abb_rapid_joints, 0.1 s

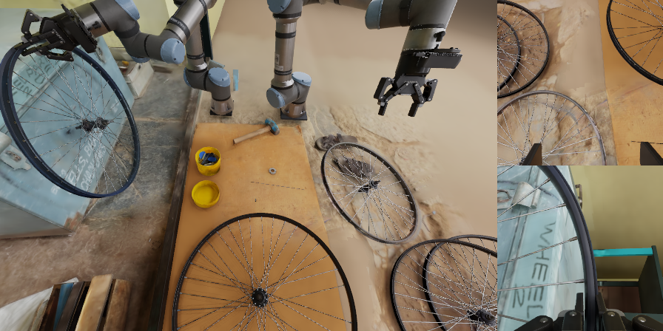R joints -107 -86 -108 3 58 -81, 490 -659 560, 65 -75 -16, 6 -16 98, 13. L joints -50 -82 -93 -72 73 37, 534 405 447, 47 2 -88, 1 -100 -1, 88. Camera 1025 -19 831, -58 -1 -81, -6 100 3
T_ROB_R: MoveAbsJ [-106.9,-86.4,-108.3,3.2,58.1,-80.8], vmax, fine, tool0;
T_ROB_R: g_MoveTo 13.5;
T_ROB_L: MoveAbsJ [-49.5,-81.9,-93.5,-71.9,72.8,36.6], vmax, fine, tool0;
T_ROB_L: g_MoveTo 87.6;

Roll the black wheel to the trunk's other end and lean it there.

T_ROB_R: MoveAbsJ [-102.4,-93.1,-99.2,-3.8,55.1,-84.5], vmax, fine, tool0;
T_ROB_R: g_MoveTo 0.0;
